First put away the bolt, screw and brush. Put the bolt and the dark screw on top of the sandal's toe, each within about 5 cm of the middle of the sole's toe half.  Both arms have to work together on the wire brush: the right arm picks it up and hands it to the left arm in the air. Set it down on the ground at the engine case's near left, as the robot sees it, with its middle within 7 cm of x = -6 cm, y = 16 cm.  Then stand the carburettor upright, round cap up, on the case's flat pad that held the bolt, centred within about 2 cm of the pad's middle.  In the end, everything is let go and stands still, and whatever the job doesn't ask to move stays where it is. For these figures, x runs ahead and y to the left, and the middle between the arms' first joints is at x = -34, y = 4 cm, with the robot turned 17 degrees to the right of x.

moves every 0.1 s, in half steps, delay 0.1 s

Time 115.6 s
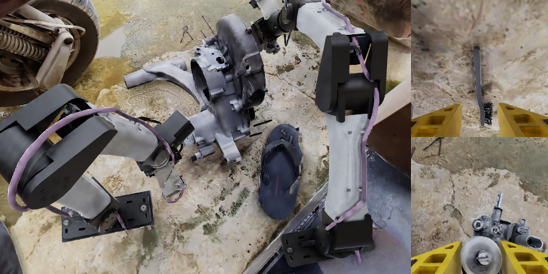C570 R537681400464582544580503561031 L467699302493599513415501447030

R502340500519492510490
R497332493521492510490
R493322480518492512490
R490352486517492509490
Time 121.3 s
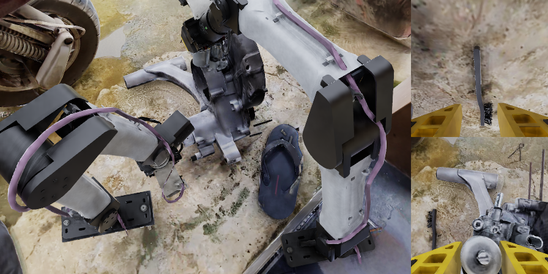C570 R493644362465587535581510557031 L467699302493599513415501447030

R500506500
R500506500
R500504500
R500504500
R500504500
R500504500
R500504500
R500504500
R500504500
R500504500
R502504500
R502510502
R503514505
R503516505
R503520505
R503524505
R501526504
R499526504
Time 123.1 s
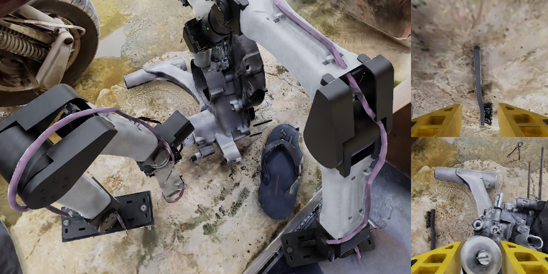C570 R494646363465587535582510557031 L467699302493599513415501447030

R497524504
R497524504
R496524501
R496524501
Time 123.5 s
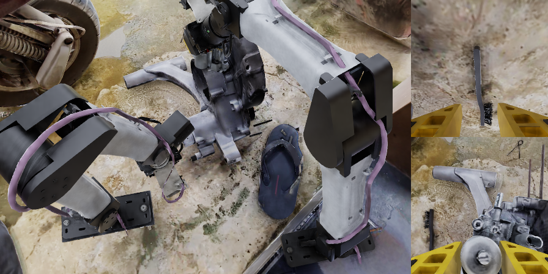C570 R494648363465587535582510557031 L467699302493599513415501447030

R498524502
R498528500
R498528498
R501526496
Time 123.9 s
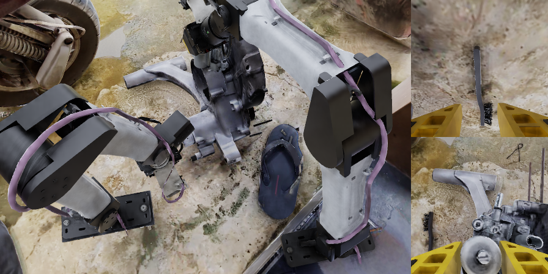C570 R493648364464586537582510557031 L467699302493599513415501447030

R501526494494498497490
R501526492494498497490
R503526493494498497490
R501526492494498497490
R503524493494498497490
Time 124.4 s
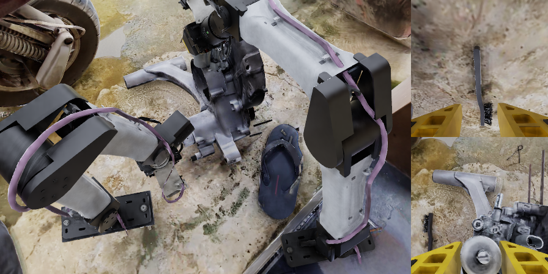C570 R493648364463585538581510557031 L467699302493599513415501447030

R504524491495500495490
R504524491493500495490
R506522491493500495490
R506522489493500495490
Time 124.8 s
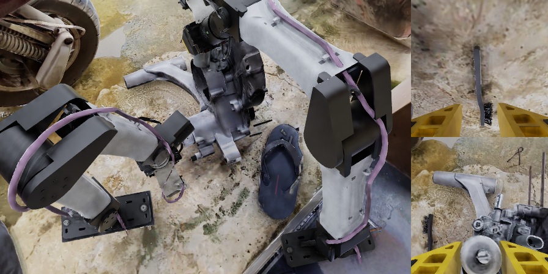C570 R493649364463585538581510558031 L467699302493599513415501447030

R506522489493500495519
R506522489493500495519
R506520491493500495517
R505516493494500497500
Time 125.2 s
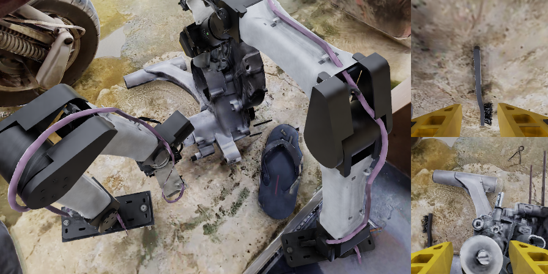C570 R493649364463585538581510558048 L467699302493599513415501447030

R505516493494502497500
R505514493494502497500
R504500489495502495500
R505486485498504491500
R508466481500504492500
R508448477502506490500
R515424474501504496500
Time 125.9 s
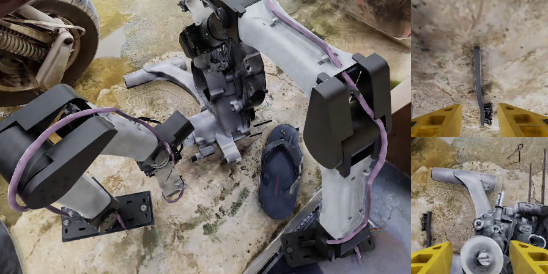C570 R493649363465586537581508558048 L467699302493599513415501447030

R524402470
R536382470501502506500
R541360475506500513500
R528368493514500515500
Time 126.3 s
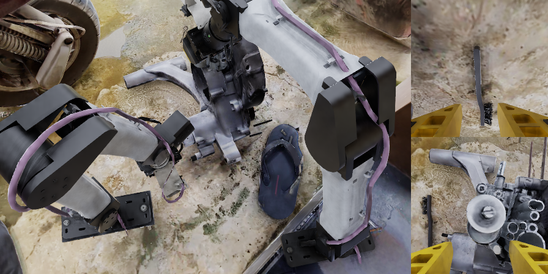C570 R497646357471591530582508557048 L467699302493599513415501447030

R514390501515500515500
R497418504516498513500
R491434506516496513500
R488436510518496514500
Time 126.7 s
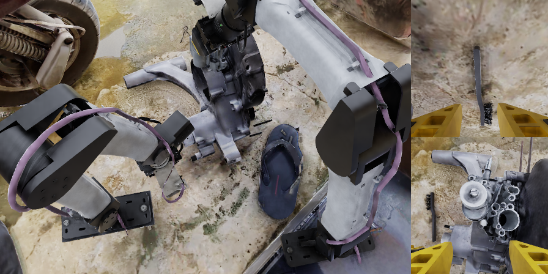C570 R501638355470591529583509555048 L467699302493599513415501447030

R488434512518496514500
R488436512518498512500
R490446512516498511500
R494466509511500506500
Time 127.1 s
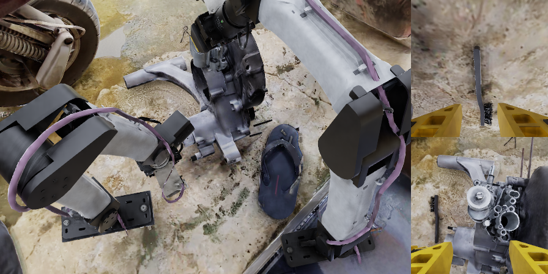C570 R501633356467589532582510557048 L467699302493599513415501447030

R497490507
R497506504
R499512504
R502512502
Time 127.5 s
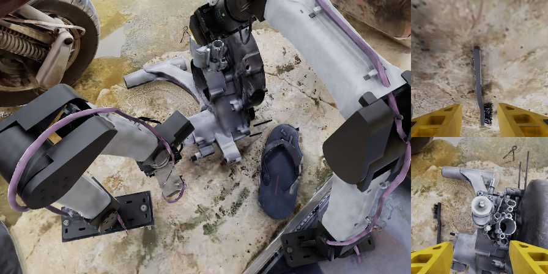C570 R500629357464586536581510557048 L467699302493599513415501447030

R502512502
R500512502
R500512502
R502512502
R502512502
R502510502
R500508502
R502504500
R502500500
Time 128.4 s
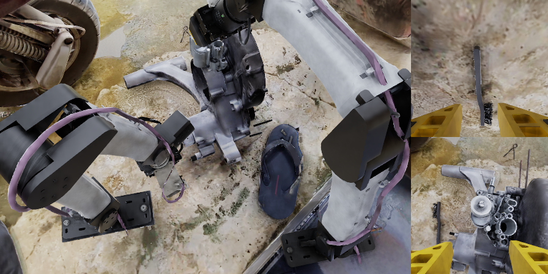C570 R500630357465587535581510557048 L467699302493599513415501447030

hold
hold
hold
hold
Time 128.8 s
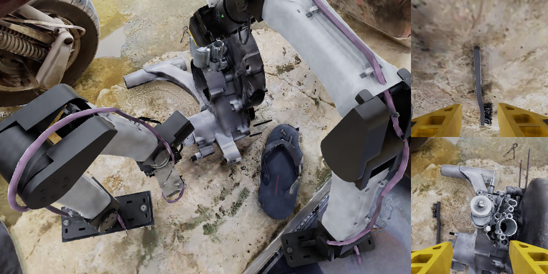C570 R500630357465587535581510557048 L467699302493599513415501447030

hold
hold
hold
hold
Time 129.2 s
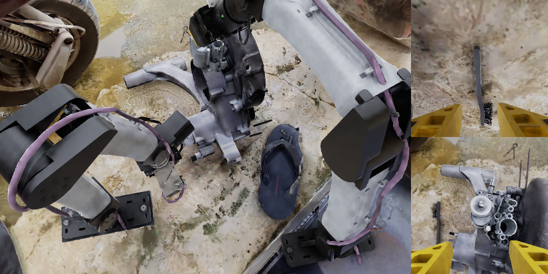C570 R500630357465587535581510557048 L467699302493599513415501447030

hold
hold
hold
hold
